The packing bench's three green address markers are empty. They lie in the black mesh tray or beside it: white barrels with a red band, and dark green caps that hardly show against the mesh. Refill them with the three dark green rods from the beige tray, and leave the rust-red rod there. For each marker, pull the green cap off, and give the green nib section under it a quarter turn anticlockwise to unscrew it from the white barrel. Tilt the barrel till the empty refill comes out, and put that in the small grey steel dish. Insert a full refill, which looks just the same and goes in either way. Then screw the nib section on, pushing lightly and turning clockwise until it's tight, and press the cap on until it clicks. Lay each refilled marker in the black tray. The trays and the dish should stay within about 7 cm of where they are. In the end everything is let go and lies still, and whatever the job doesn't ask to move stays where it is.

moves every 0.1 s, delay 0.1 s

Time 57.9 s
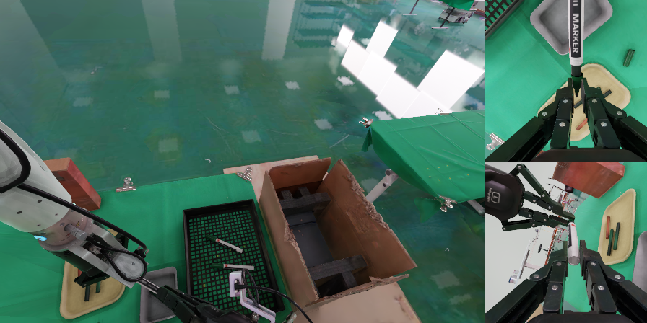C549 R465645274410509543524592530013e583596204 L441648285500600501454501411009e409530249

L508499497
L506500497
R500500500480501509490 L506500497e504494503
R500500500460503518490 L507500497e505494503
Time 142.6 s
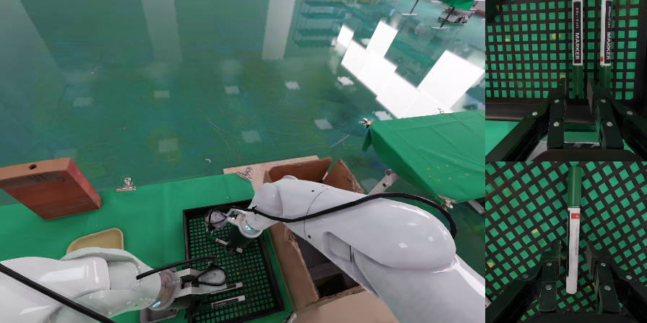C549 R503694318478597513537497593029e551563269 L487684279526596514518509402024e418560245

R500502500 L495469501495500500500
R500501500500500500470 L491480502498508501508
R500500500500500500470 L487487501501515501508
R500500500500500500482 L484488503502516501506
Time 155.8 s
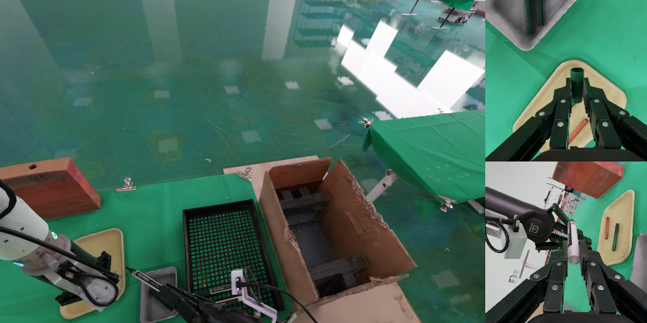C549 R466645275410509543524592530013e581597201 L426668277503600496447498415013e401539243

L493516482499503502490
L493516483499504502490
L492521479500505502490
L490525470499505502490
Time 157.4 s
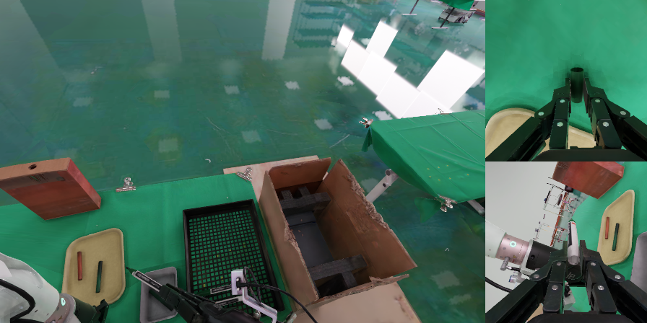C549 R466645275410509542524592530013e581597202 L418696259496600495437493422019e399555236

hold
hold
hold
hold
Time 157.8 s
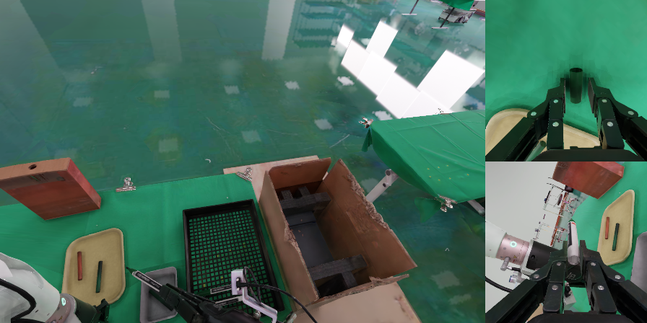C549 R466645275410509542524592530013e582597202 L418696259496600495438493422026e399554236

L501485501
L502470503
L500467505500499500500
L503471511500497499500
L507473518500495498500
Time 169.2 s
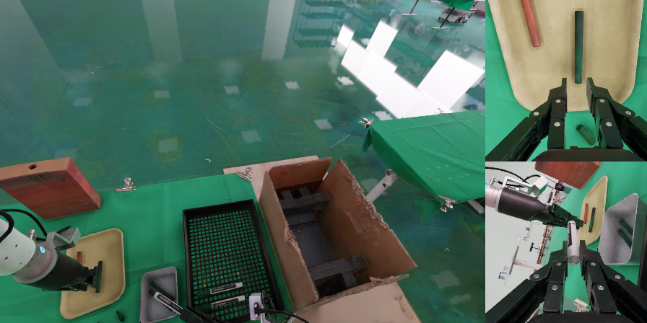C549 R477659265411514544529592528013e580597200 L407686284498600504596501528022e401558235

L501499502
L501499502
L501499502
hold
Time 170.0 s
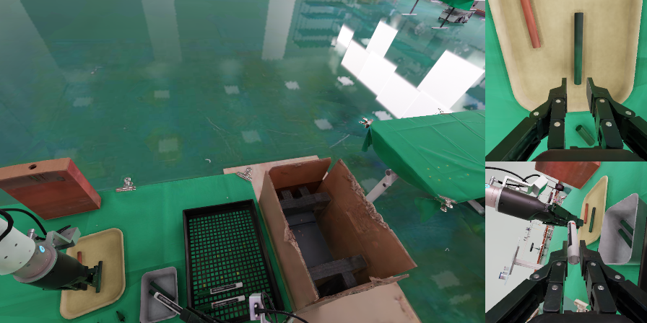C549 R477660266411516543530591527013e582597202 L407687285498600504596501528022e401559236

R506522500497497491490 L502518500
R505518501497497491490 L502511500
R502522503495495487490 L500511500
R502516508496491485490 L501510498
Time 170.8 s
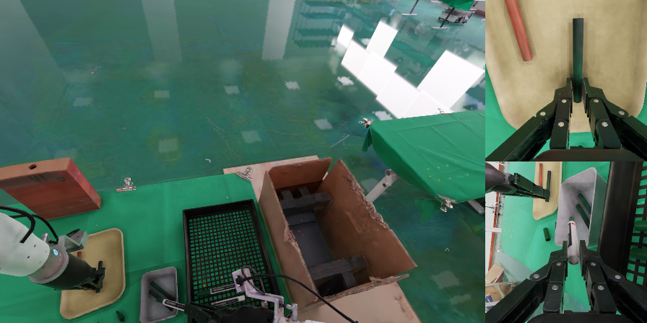C549 R478673269417551521555580524013e596582225 L407695286498600504596501528010e408563238

R499496516500487487490 L500500499500500499493
R499496512501492492490 L498500498500500500493
R498496505502497498490 L499501498499500501493
R498500497 L499487498
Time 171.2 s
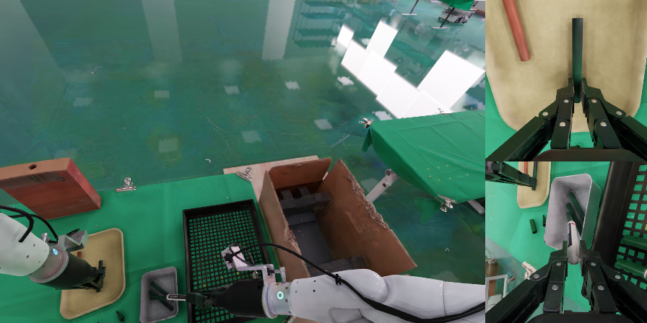C549 R478672275422562510562572530013e594570246 L408695286499600504596500528008e408563238

R499500497 L500473499
R505492498500499502490 L496466501
R511485497501499504490 L496467499
R517484499500501505490 L497481500500524501493
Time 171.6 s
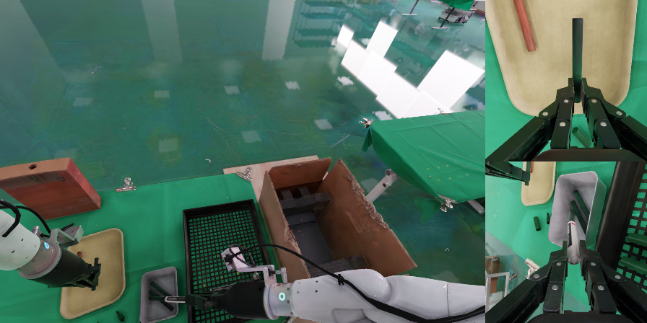C549 R479669274421560510560574532013e595570245 L408685286499600503596500528008e403558237

R518484498499501505490 L497494500500548502493
R506483498501505509490 L500500499499552501493
R495482498503508513490 L501499501500552501493
R491485493501510514490 L500499501500553502493
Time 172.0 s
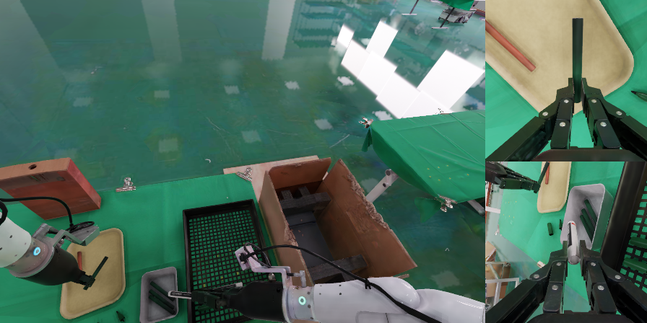C549 R482661274415551515553579533013e601572235 L408682285499600503592502462008e401555237

R488484495502510515490 L500500501499553502493
R487483494502510515490 L500499502499552502493
R487482494501510516490 L501499502500552501493
R486482495501509515490 L509487504500535501493
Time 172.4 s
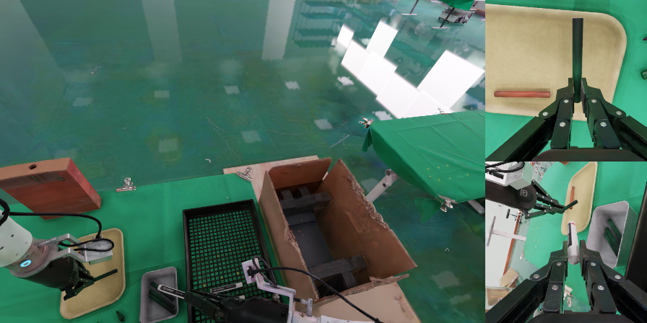C549 R479655273410532529540586531013e598583218 L407682285499600503534503406008e401554238

R485482497502509514490 L516475505500518502493
R489486498501506510490 L513478506500511502493
R481487503500505508490 L511480504499511502493
R473484510502505508490 L514475504499514502493
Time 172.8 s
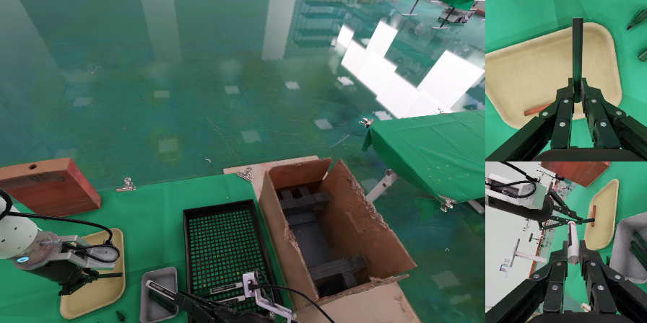C549 R473649272409516539529591530013e590591208 L412674287498600503505503400008e401550240

R475486507501503507490 L515478506500511501493
R488493503500501503490 L514479504499511501493
R497497503 L517474504499514502493
L516479506500511501493
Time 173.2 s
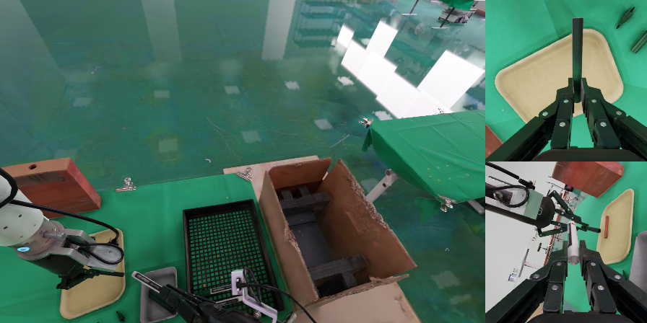C549 R466645275410510542524592531013e584595207 L418664289496600503487502401008e403544243

L513481504500511501493
L513479503499511502493
L515478505499511502493
L509488502500506501493
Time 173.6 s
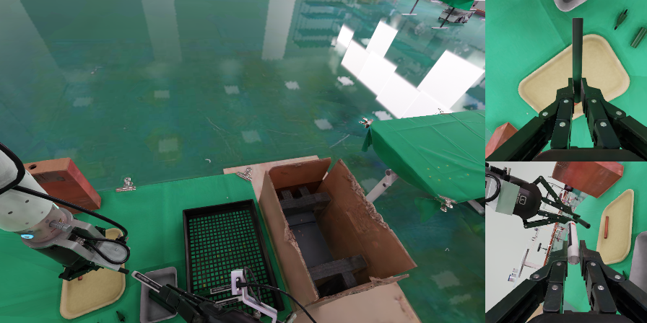C549 R466645275410510542524592531013e584595207 L424656291494600503471502404008e406539246

L506491501500505501493
L505490501499505501493e505486505
L507489503500505500493e505484505
L506491504500504500493
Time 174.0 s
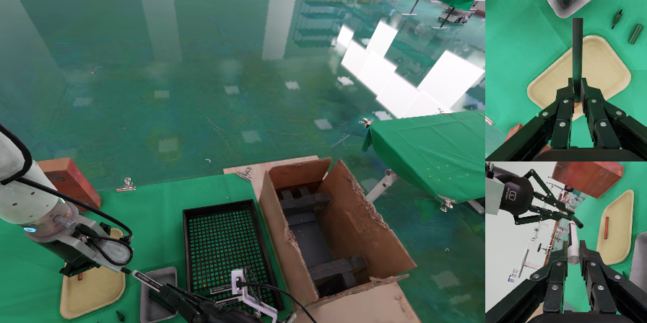C549 R466645275410510542524592531013e584595207 L427651291493600503464500407008e408535248

L505493502500504501493
L505493501500503501493
L504493501500504500493
L504493501500504500493
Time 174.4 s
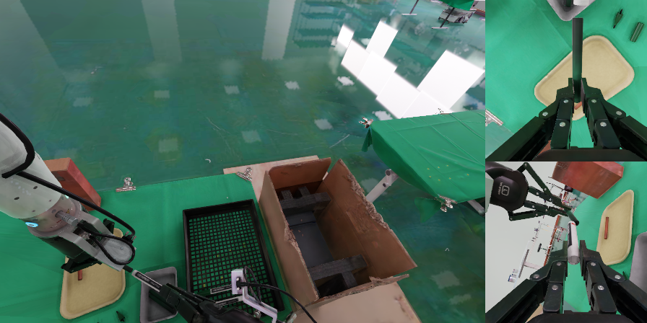C549 R466645275410510542524592531013e584595207 L429648292493600504459500409008e409532249

L504494501e504489503
L503497501e504490503
L501499501
hold
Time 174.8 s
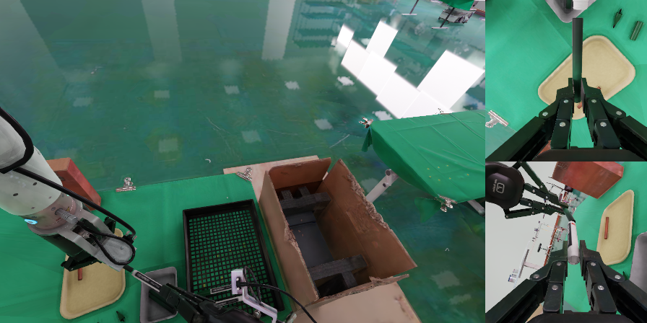C549 R466645275410510542524592531013e584595207 L430647292493600504457500410008e410529250

hold
hold
L504500498
L507500495
L507500496
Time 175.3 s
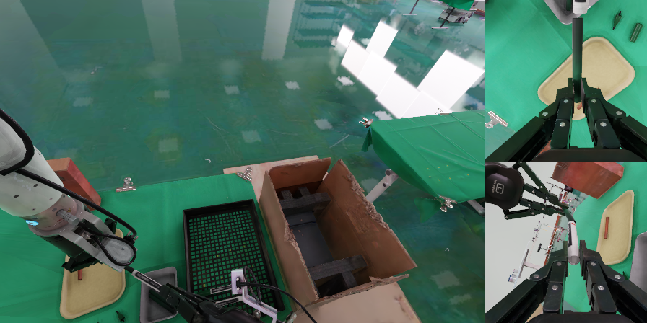C549 R466645275410510542524592531013e584595207 L431647291493600504457500410008e410529250

L505499498
L504499499
L503499499
L502498499e503493502
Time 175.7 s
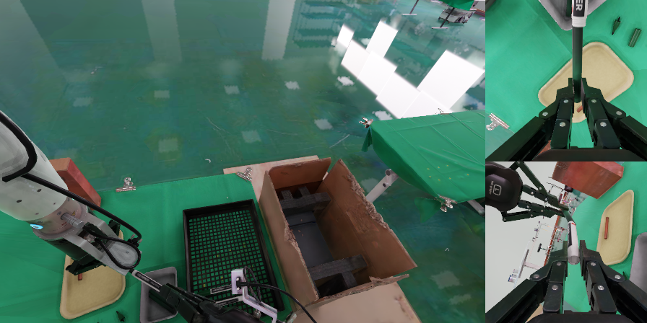C549 R466645275410510542524592531013e584595207 L433647290493600504457501410008e410528250

L503498499e503492502
L503500499498500497493
L502502499497501495493
L502505499497499492493
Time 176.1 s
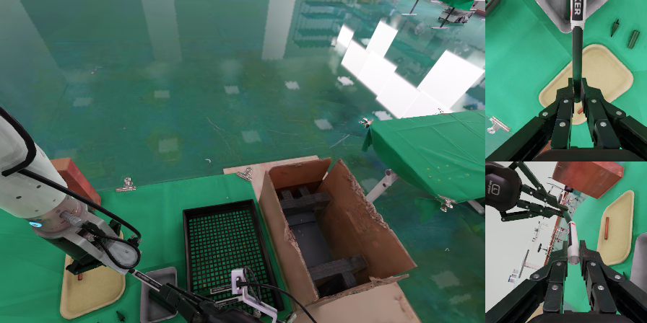C549 R466645275410510542524592531013e584595207 L434646290495600502456500410008e411527250

L503507498496499491493
L503507498496499492493
L505505496497499494493
L508503495497499495493
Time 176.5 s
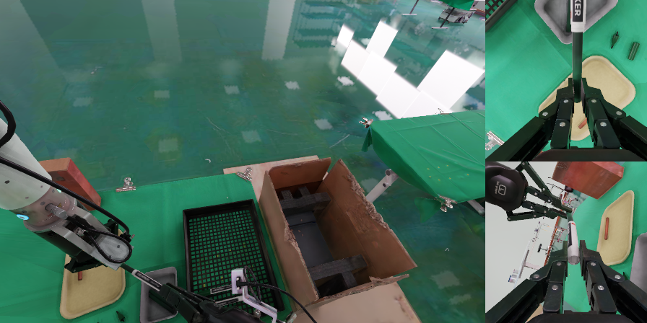C549 R466645275410510542524592531013e584595207 L435648290506600497456501410008e409531249

L507503496497499495493
L504502497499500497493
L503501498
Le501497501
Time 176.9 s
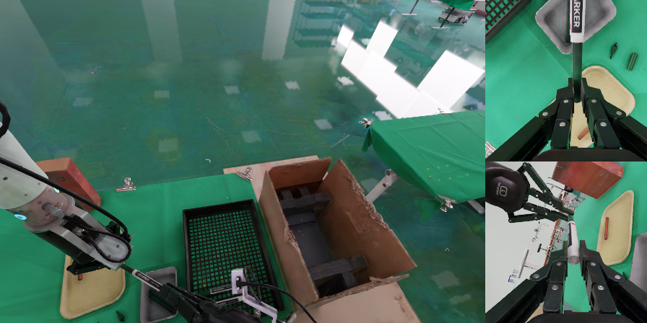C549 R466645275410510542524592531013e584595207 L437649289512599495456500410008e409532249

hold
hold
hold
hold
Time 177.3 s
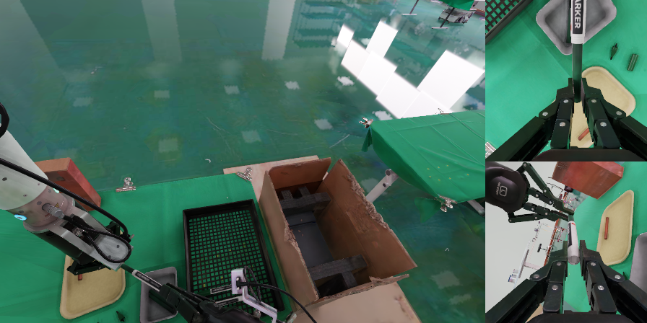C549 R466645275410510542524592531013e584595207 L437649289512599495456501410008e409531249

hold
L508500496
L516498493
L518498492
L516498493
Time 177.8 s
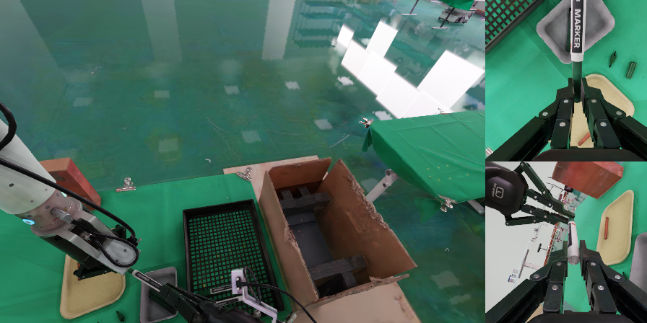C549 R466645275410510542524592531013e584595207 L442649286512599495456500410008e409531249

L508499496500500500519
L501499500500500500519
L499499501500499501515
hold
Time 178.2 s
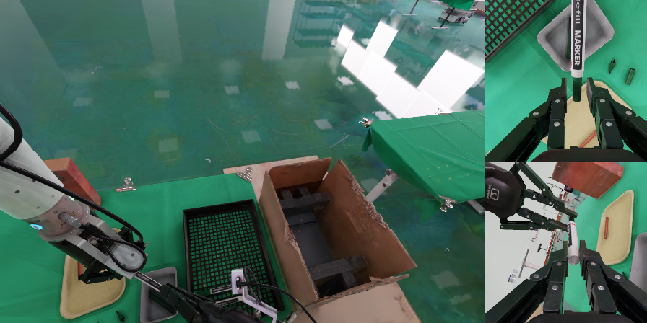C549 R466645275410510542524592531013e584595207 L445649285512599495456500410024e409531249

hold
hold
hold
R510499495 L485503505
R520498491 L472507510500501500500
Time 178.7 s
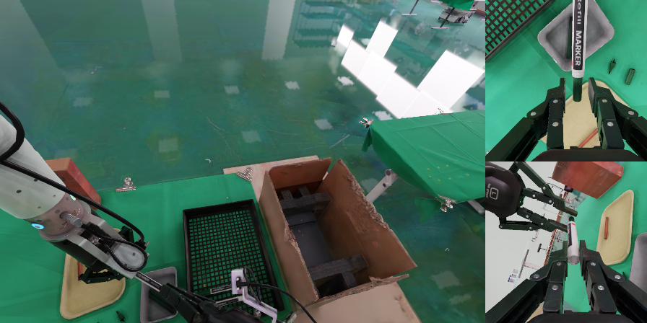C549 R467645275410509542524592531013e585595207 L444649285511599495456500410026e409531249

R524500491 L470508509
R514500496 L483517497500501501500
R505500500 L492527486501503502500
L495530482501505502500
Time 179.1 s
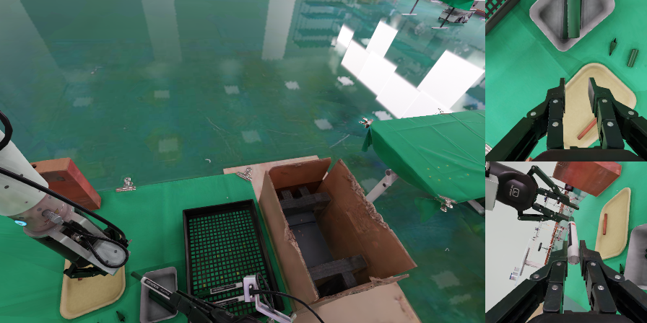C549 R473645271410510542524592531013e588593205 L435654287510599495454500411026e408534248

R501500502 L494529484501505502500
L495530483502505502500
L496529483502505502500
L496529483501505502500
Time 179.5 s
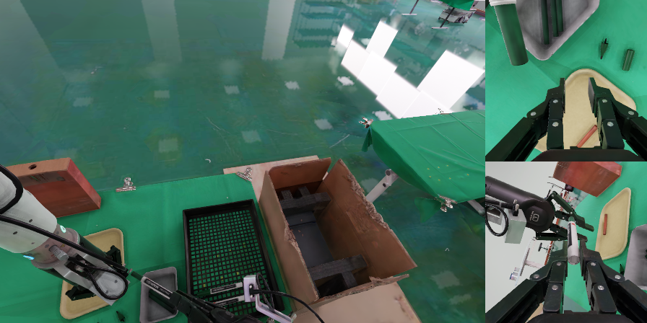C549 R473644271410510542524592531013e588593205 L432666280506600497447501415026e403540244

L497530483501504502500
L496528483501504502500
L498517490501503502500
L499513493501502501500
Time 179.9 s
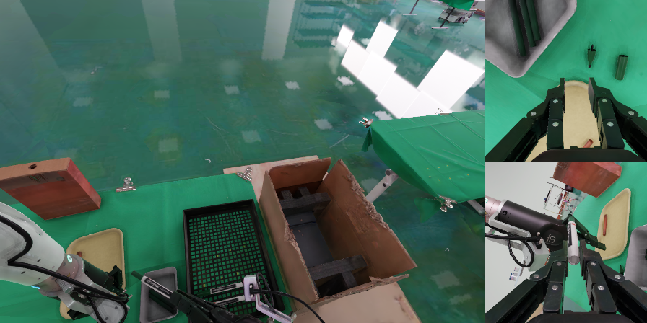C549 R473644272410510542524592531013e588593205 L430677273503600498442500418026e401545241

L500514493501503501500
L498514490
L499511493501502500500
L500509495
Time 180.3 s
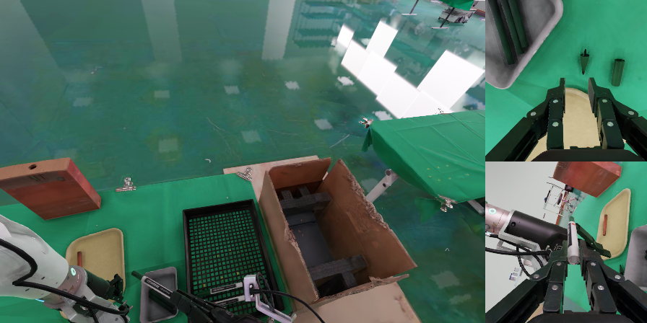C549 R473644272410510542524592531013e588593205 L430682270501600499439500421026e401548240

L500508495500501501500
L500507496
L501507496
L501507496501501500500
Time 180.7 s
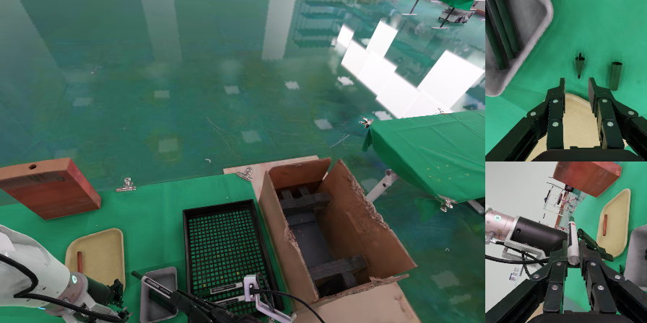C549 R473644272410510542524592531013e588593205 L429686269500600499438500422026e401550239

L500506497
L500503497
hold
hold
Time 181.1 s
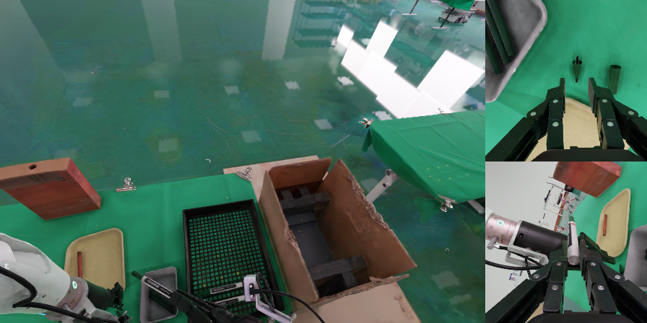C549 R473644272410510542524592531013e588593205 L429687268500600500437500422026e400551239

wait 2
L500512499500501500500
L499523499
L499522499
L501515501
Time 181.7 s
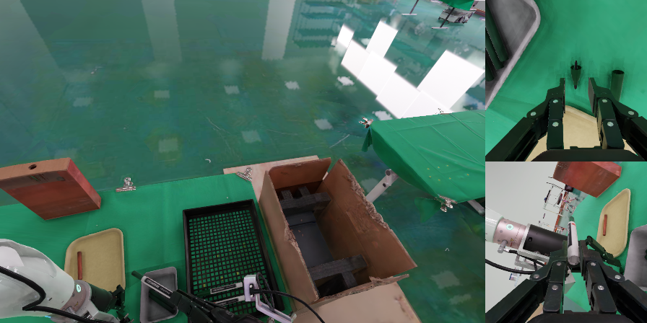C549 R473644272410510542524592531013e588593205 L428693267500600500437500423026e401554238

L501509501
L501505500
L501502500500500500474
L502501501500501500474
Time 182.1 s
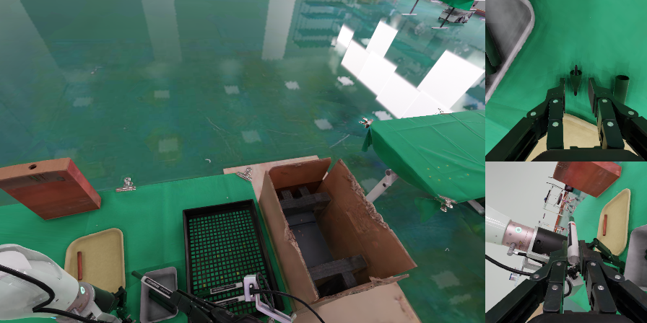C549 R473644272410510542524592531013e588593205 L428696267500600500437500423021e403557238

L501500501500500500486
L500500500500500500492
L500500500500500500492
L501500500500500500492
L501485503
L501471505500499500492
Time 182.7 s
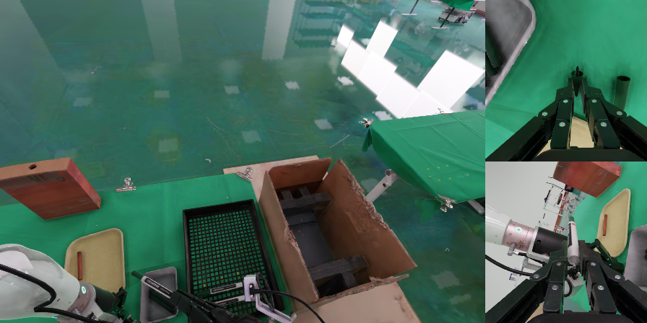C549 R473644272410510542524592531013e588593205 L429695267500600500436500423009e403556238

L499465508
L500469514500496500492
L500472521500493500492
L502473524500493500492
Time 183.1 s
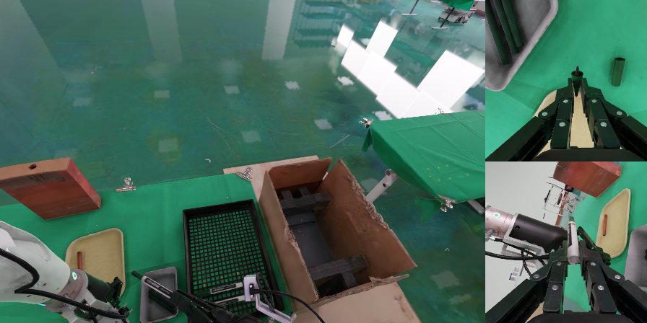C549 R473644272410510542524592531013e588593205 L429683272500600500440500420009e401548241

L502473524500494500492
L503473525500494500492
L503473524500494500492
L503472523500494500492e511491510
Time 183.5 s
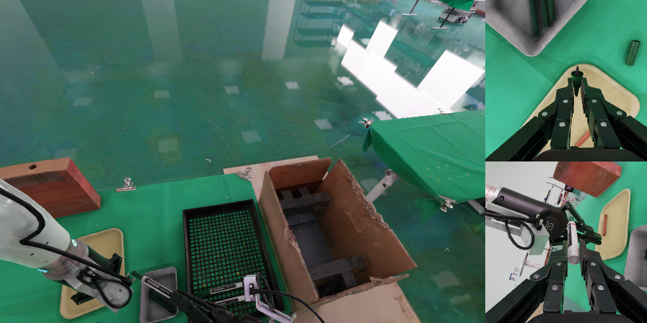C549 R473644272410510542524592531013e588593205 L429672282500600500448500415009e405542245

L503472522500494500492e512491509
L503474520500494500492
L503483513500496500492
R495501502 L504485504
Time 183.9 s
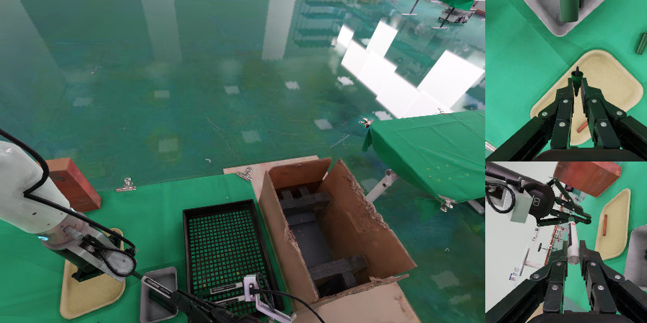C549 R473644272410510542524592531013e588593205 L430662290499600500455500411009e410538249

R491501504 L504483499
R488500504 L505483500
R489500501 L503487500
R491500500 L503489499
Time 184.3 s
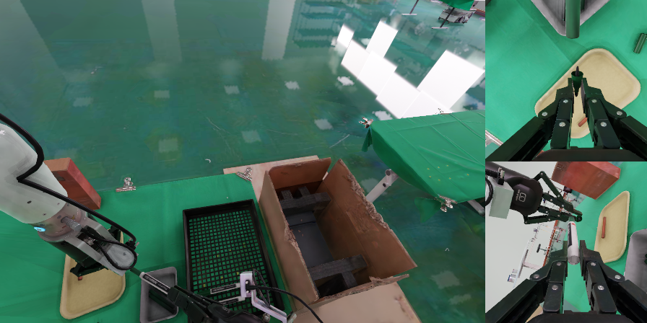C549 R471645274410510543525592531013e587594206 L432656291499600500455500410009e410535250

R492500500 L502491500
R493500500 L502492500
R493500500 L502492499
R493500499 L503491499
